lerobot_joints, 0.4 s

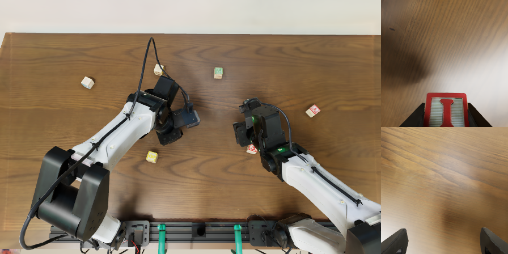R joints 20 80 34 -3 6 -1, 334 -152 89, 66 12 -75, 28 -96 9, 61. L joints -25 101 67 -49 13 44, 299 78 76, 3 -26 -97, -93 -37 7, 30. Camera 68 33 790, 34 -1 -94, 0 -100 1
{"right_j1.pos": 19.9, "right_j2.pos": 79.6, "right_j3.pos": 34.0, "right_j4.pos": -2.8, "right_j5.pos": 5.9, "right_j6.pos": -0.9, "right_grip.pos": 68, "left_j1.pos": -24.7, "left_j2.pos": 101.4, "left_j3.pos": 67.5, "left_j4.pos": -48.6, "left_j5.pos": 13.4, "left_j6.pos": 44.0, "left_grip.pos": 33}

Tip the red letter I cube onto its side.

{"right_j1.pos": 20.6, "right_j2.pos": 107.7, "right_j3.pos": 70.7, "right_j4.pos": -18.0, "right_j5.pos": 9.0, "right_j6.pos": 10.0, "right_grip.pos": 67, "left_j1.pos": -23.1, "left_j2.pos": 110.1, "left_j3.pos": 77.1, "left_j4.pos": -62.4, "left_j5.pos": -15.5, "left_j6.pos": 68.3, "left_grip.pos": 20}
